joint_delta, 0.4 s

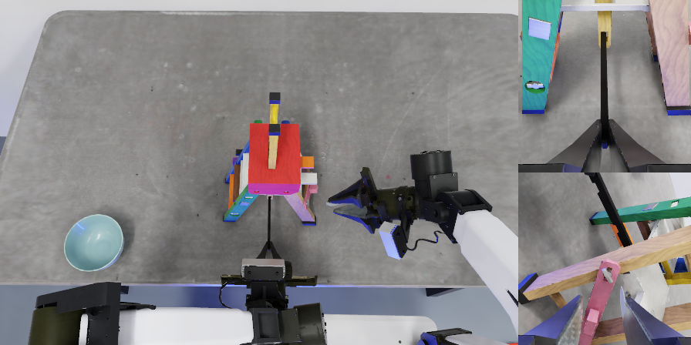R joints 8 78 44 -28 -55 -126, 265 -126 138, 14 84 -53, 46 42 78, 25. L joints -84 102 57 -31 -62 -75, 190 1 97, 87 0 -49, 0 -100 0, 5. Camera 13 15 839, 41 1 -91, 2 -100 0

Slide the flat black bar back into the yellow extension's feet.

L520497493543505538495
